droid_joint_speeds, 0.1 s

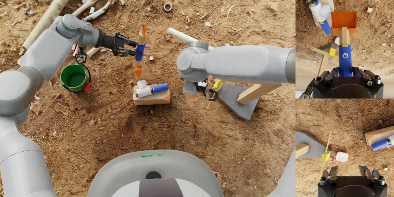R joints 55 69 -112 102 -3 1 -52, 472 -162 326, 19 -18 -97, 22 97 -14, 53. L joints -14 -63 81 -38 108 13 -65, 603 49 310, -2 -84 -54, 99 4 -10, 32. Camera 148 25 1255, 26 0 -97, -2 -100 0

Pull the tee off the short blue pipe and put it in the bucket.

[-0.27, -0.08, 0.20, -0.23, 0.20, -0.11, -0.06, 0.44, 0.08, -0.35, -0.03, 0.40, -0.04, -0.03, -0.02, 1.00]
